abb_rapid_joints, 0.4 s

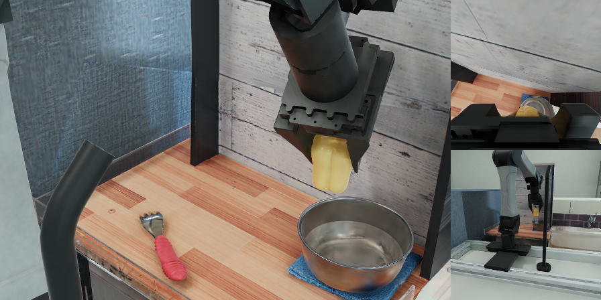R joints -11 88 64 -31 -12 -23, 364 -52 122, 59 9 -80, 25 -96 7, 41. Camera -150 -364 487, 64 57 -51, 67 -75 0
MoveAbsJ [-10.9,88.4,64.4,-31.0,-11.8,-23.3], vmax, fine, tool0;
g_MoveTo 41.0;

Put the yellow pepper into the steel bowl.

MoveAbsJ [-18.5,94.1,64.9,-29.9,-18.9,-34.2], vmax, fine, tool0;
g_MoveTo 30.1;
